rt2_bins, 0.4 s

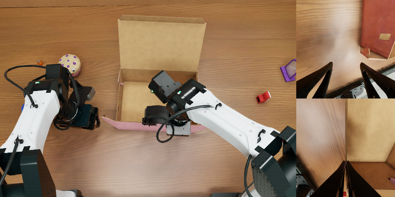R 238 -52 89, 0 0 -100, 100 -8 0, 2. L 253 219 83, -4 -28 -96, -19 -94 28, 61. Camera 23 42 902, 35 -1 -94, -3 -100 0

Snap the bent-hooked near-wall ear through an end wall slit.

0 128 128 128 128 128 128 255 131 109 130 128 129 132 75
